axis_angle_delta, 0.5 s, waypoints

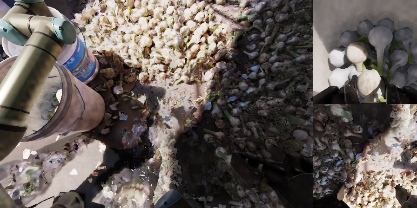R 372 -366 421, 48 -1 -87, 1 100 0, 88. L 793 362 130, -12 10 -99, 79 62 -4, 43. Camera 393 -138 747, 23 3 -97, 4 -100 -2

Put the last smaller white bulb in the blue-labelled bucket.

left position: -0.1 0.0 0.1; rotation: 0.04 -1.00 0.01 0.5; gripper: 5.8
